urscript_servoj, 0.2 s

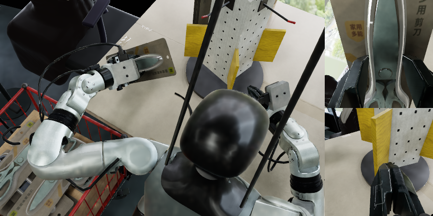R joints -39 -27 11 -33 45 56 9, 313 18 171, 55 81 -18, 83 -56 -2, 0. L joints 63 62 64 -24 -40 -9 -30, 221 300 188, 90 -26 -34, -43 -62 -65, 37. Camera -213 -34 870, 44 27 -86, 52 -86 0
servoj([-0.6809, -0.4667, 0.1925, -0.5677, 0.7833, 0.9794, 0.1626]) # right
rq_move(255) # right
servoj([1.1066, 1.0804, 1.1227, -0.4271, -0.6918, -0.1631, -0.5158]) # left
rq_move(139) # left

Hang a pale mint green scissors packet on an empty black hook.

servoj([0.9333, 1.1502, 0.9874, -0.6331, -1.0043, 0.0427, -0.2433]) # left
rq_move(255) # left
